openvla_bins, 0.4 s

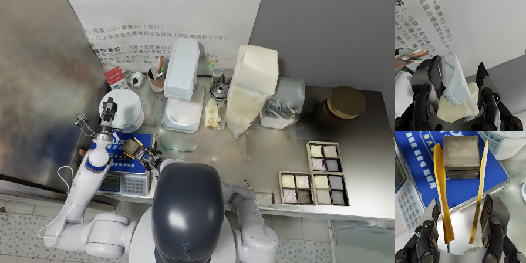R -254 126 1144, -69 -20 69, 53 -79 31, 67. L -378 -131 1001, 12 -98 17, 29 -13 -95, 49. Camera 1302, 1 -37 -93

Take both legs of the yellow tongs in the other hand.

130 128 127 128 128 128 164 128 128 128 128 128 128 106
